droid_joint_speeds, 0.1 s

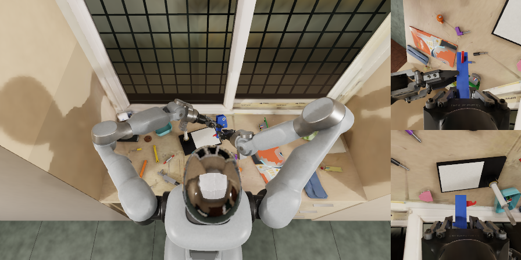R joints 63 62 -128 130 -40 -25 -23, 470 -91 232, 64 35 -69, -33 93 17, 33. L joints -16 -51 71 -89 80 -30 -19, 500 -98 239, 4 -81 -58, 80 37 -47, 23. Camera -151 26 1309, 50 2 -86, 0 -100 -2

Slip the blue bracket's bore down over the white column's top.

[0.22, -0.38, 0.02, 0.26, -0.24, 0.26, -0.24, 0.67, 0.00, 0.00, 0.00, 0.00, 0.00, 0.00, 0.00, 1.00]
